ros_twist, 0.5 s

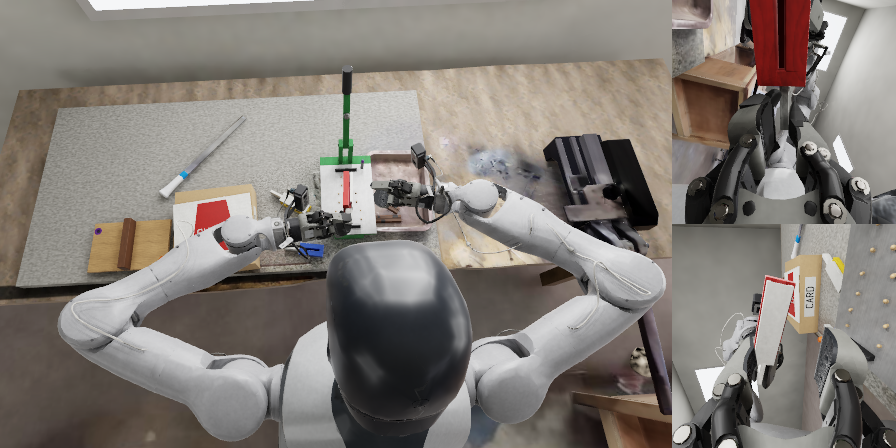R 445 -59 176, 29 93 -20, 0 -21 -98, 55. L 360 20 202, 17 -98 -7, 24 -3 97, 7. Camera 57 57 1015, 34 -1 -94, -6 -100 -1

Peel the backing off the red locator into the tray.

right_twist: {linear: {x: -0.039, y: 0.027, z: 0.021}, angular: {x: 0.38, y: 0.40, z: -0.30}}
right_gripper: {position: 0.056}
left_twist: {linear: {x: 0.000, y: -0.001, z: -0.002}, angular: {x: 0.01, y: 0.02, z: 0.00}}
left_gripper: {position: 0.000}
